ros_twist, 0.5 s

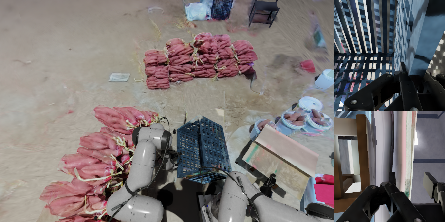R 173 -715 283, 73 -69 2, -1 2 100, 49. L 450 -62 167, 38 -76 -52, 7 58 -81, 12. Camera -93 77 1508, 61 -3 -79, -7 -100 -1

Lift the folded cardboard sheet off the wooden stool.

right_twist: {linear: {x: -0.001, y: 0.000, z: 0.000}, angular: {x: -0.01, y: 0.00, z: 0.00}}
right_gripper: {position: 0.049}
left_twist: {linear: {x: 0.000, y: 0.000, z: 0.000}, angular: {x: 0.00, y: 0.00, z: 0.00}}
left_gripper: {position: 0.000}
